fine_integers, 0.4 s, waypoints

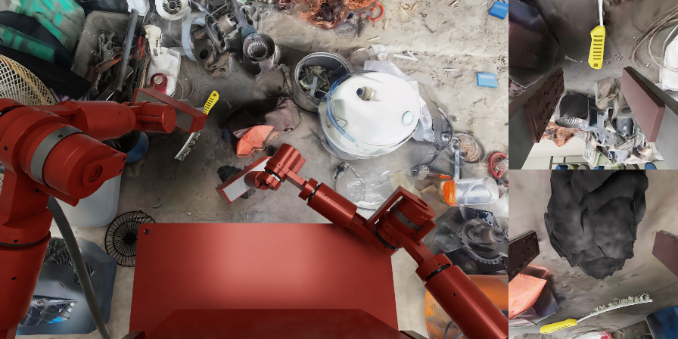R 386 83 30, 22 31 -92, -60 79 12, 94. L 569 200 147, 47 -23 -85, 44 90 1, 46. Camera 189 31 943, 24 -1 -97, 1 -100 1
38568,8303,2958,-8627,26729,3327,9400,56919,20016,14683,5895,25312,-1590,4648

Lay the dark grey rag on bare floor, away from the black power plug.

37942,4945,9214,-8615,26729,3305,9400,56940,20026,14693,5888,25312,-1587,4638
